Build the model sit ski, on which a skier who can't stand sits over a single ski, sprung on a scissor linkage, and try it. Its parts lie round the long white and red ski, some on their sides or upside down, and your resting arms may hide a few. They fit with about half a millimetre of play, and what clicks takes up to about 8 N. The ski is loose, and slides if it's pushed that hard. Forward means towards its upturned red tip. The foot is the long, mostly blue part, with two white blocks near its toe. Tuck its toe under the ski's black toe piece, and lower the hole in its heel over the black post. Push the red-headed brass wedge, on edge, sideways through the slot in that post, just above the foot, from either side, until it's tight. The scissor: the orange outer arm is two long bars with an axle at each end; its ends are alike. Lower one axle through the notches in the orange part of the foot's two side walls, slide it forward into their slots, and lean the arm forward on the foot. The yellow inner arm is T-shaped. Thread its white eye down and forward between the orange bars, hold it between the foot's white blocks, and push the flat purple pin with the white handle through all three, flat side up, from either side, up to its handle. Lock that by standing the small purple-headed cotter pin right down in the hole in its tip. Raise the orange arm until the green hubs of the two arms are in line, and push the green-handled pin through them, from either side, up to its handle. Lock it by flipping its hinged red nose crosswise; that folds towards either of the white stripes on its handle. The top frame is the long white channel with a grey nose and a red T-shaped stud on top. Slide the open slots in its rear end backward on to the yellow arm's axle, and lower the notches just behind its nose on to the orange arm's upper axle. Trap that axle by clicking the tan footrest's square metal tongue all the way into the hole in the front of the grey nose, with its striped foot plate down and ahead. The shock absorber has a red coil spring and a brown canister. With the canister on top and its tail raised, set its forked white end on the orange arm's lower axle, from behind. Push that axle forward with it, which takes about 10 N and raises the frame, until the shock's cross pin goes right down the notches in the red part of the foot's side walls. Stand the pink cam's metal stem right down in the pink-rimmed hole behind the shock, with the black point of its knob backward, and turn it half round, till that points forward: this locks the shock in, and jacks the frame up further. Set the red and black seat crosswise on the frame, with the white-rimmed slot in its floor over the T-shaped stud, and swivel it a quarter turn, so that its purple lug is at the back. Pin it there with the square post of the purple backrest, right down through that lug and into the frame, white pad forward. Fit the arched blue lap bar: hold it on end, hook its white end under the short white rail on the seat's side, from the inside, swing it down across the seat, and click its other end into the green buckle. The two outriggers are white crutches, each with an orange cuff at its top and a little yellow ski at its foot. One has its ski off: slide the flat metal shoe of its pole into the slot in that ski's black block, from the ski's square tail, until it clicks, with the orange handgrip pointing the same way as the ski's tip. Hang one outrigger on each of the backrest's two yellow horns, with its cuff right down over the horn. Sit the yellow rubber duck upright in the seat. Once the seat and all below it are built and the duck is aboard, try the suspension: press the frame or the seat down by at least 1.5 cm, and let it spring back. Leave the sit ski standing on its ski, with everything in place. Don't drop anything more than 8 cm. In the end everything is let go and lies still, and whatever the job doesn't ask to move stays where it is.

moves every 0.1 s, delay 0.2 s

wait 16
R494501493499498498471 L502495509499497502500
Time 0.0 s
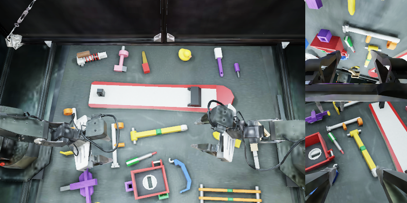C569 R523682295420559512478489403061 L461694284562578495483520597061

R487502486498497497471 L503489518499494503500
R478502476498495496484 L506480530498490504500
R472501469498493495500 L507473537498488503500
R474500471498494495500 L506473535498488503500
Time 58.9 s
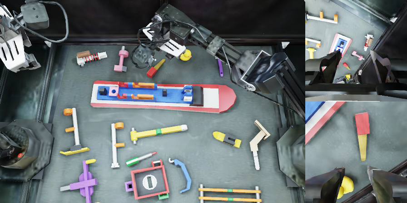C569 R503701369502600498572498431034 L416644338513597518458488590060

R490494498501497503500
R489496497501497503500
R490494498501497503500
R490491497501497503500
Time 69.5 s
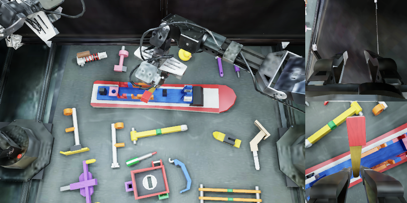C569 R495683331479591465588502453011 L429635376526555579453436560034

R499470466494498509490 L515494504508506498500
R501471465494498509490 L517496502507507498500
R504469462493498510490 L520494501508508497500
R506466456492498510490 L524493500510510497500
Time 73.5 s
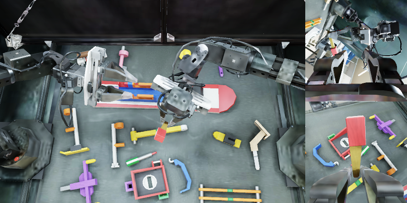C569 R502664296459571443588513454011 L484644311593505464526422557034

L507514472494514498500
L507514475494513497500
L508513476493512497500
L506506482495508497500
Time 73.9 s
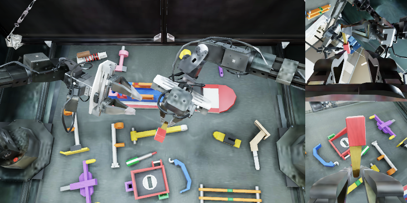C569 R502664296459571443588513454011 L486651302586502448536426557034

L507503486497506498500
L508501487498504498500
L508500487498504498500
L507498488498503498500
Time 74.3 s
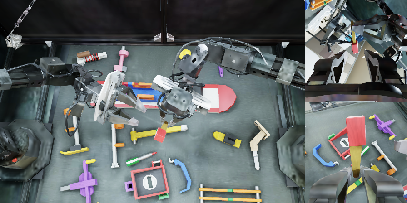C569 R502664296459571443588513454011 L489654296581498441540428557034

L506498491498502498500
L506497493
L507496493
L507495493
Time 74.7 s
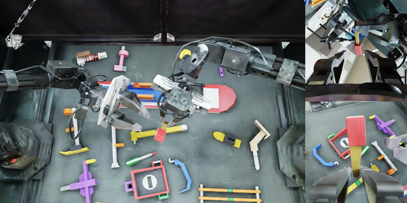C569 R502664296459571443588513454011 L491655293579496439541429558034

L507496493
L505497495
L503496496
L502496498
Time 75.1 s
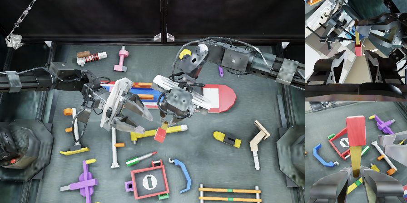C569 R502664296459571443588513454011 L492655292579496439541429558034

L501496498
L501495497
L501496498
L501496498
L501496498
L501495498
L501496497
L501496498
L501496498
L501496498
L501496498
L500497499
L500497499
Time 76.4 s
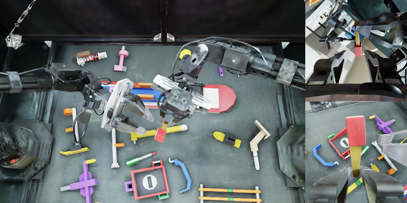C569 R502664296459571443588513454011 L493655291579495439540429558034

L500497499
L500497499
L500497500
L500497500
L500497500
L500498500
L500498499
L500497500
L500498500
L499498498
L506496493500499503500
L511494490500497505500
L513493488499496506500
L509493490499497504500
L508495493499498502500
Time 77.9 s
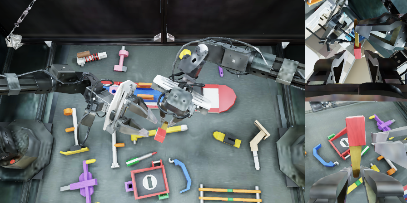C569 R502664296459571443588513454011 L496654289581499441542431559034

L507496495
L507497495
L507498495
L507499494
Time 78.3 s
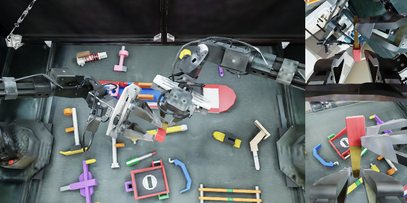C569 R502664296459571443588513454011 L498653287582500443542432560034

L507501495
L505502497
L503502499
L502502501
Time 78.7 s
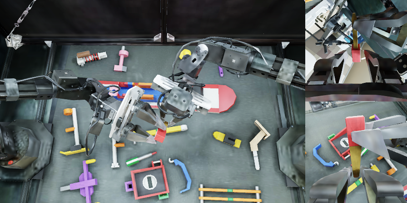C569 R502664296459571443588513454011 L500652285582500443542432560034

L501502500
L501502500
L501502500
hold
hold
L501502500
L500502499
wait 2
L500502500
L500502500
hold
L501501500500500501466
L500501500500500501466
L500502500500500501480
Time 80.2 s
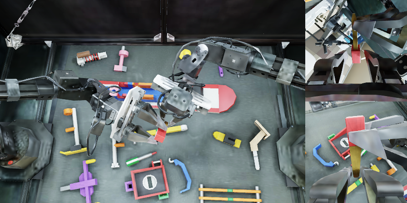C569 R502664296459571443588513454011 L501652285582500443542432560020

L500501500500500501483
L500501500500500501483
L500501499500500501483
hold
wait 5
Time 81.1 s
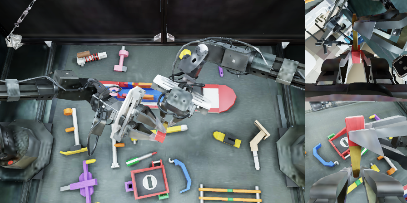C569 R502664296459571443588513454011 L501653285582500443542432560017

R500500500499500500514
R500500500499500500514
R500499500500500500511
R501502500 L500498502
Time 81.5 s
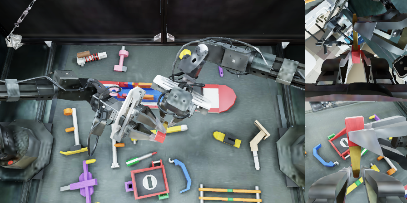C569 R501663296459571442588513454023 L501653285582501443543432560017

L500498502
L500498501
hold
L500498501
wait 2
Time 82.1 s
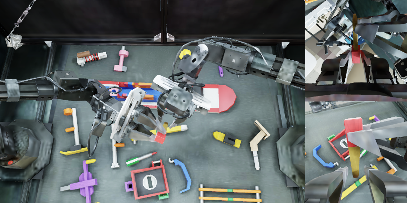C569 R501663296459571442588513454024 L501653285582501443543432560017

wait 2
R500499500
R500499500
R505490509
R510481516
R517476525502502499500
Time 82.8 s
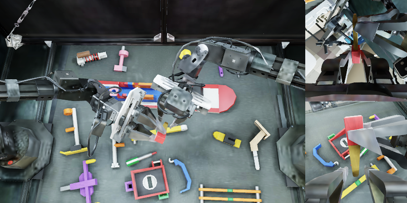C569 R502663296460571442588512454024 L501653285582501443543433560017

R523476531504505498500
R524479529505505497500
R526484529506507496500
R530488528508509494500
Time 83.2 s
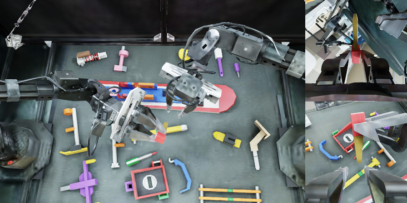C569 R509656304460574446587511451024 L501653285582501443543433560017

R533490529509510494500
R524496520505507495500
R525499519505508494500 L501500503500499500490
R530500520506510493500 L503501507499497501490
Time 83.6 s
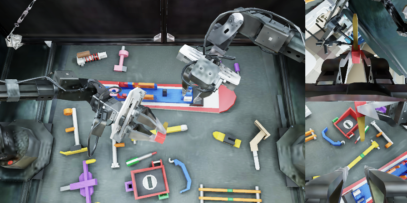C569 R519652312460581457582511444024 L501653285582501443543433560017

R534498522507511492500 L504502509499496502490
R536498523507512492500 L507505516499494503490
R538498522507512492500 L509507522498491505490
R536499520507512492500 L510507525497490505490
